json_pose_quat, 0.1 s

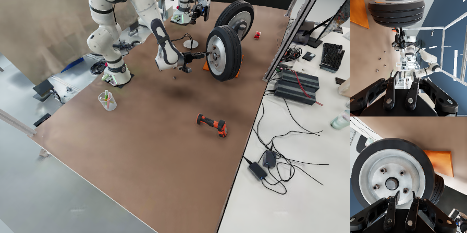R 538 -184 194, 65 76 -3, -67 56 -48, 42. L 283 76 262, 4 -100 0, 0 0 100, 46. Camera 853 -1130 863, -29 48 -83, 87 50 -2
{"right": {"position": [0.538, -0.184, 0.194], "rotation": [0.687, -0.451, 0.557, 0.123], "gripper": 0.042}, "left": {"position": [0.283, 0.076, 0.262], "rotation": [0.707, 0.707, 0.014, 0.011], "gripper": 0.046}}

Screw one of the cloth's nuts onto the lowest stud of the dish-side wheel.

{"right": {"position": [0.535, -0.189, 0.196], "rotation": [0.695, -0.587, 0.404, -0.090]}, "left": {"position": [0.284, 0.076, 0.262], "rotation": [0.708, 0.706, 0.014, 0.010]}}
